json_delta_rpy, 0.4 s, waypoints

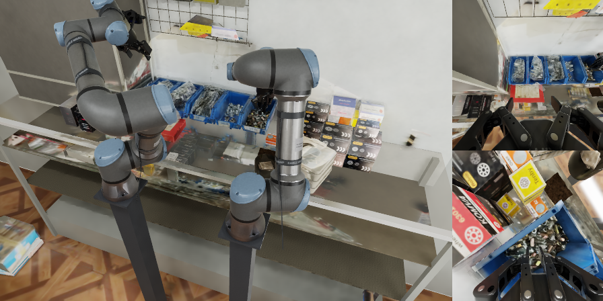R 610 -173 119, -1 -1 -100, -82 57 0, 25. L 383 333 421, 49 -2 -87, 0 -100 2, 87. Camera -696 -447 978, 72 26 -65, 34 -94 0

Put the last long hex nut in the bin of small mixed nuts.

{"right": {"position": {"x": -105.7, "y": 57.7, "z": 60.0}, "rotation": {"roll": 0.1, "pitch": -0.3, "yaw": 6.9}, "grip": 0.30}}
